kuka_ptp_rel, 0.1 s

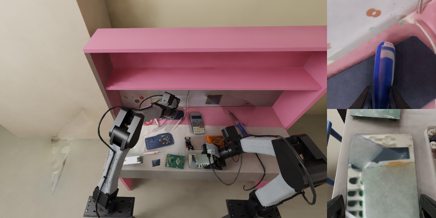R joints 14 93 35 -21 -43 -73, 217 -139 18, -2 69 -72, 100 3 0, 76. L joints -28 134 99 -15 -1 4, 522 33 32, 57 -28 -78, -51 -86 -6, 20. Camera -118 50 801, 66 4 -75, 3 -100 -2

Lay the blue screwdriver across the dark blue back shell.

R: PTP_REL {A1 0.05, A2 0.01, A3 -0.03, A4 0.15, A5 0.01, A6 0.07}
R: GRIP(78.3)
L: GRIP(20.7)
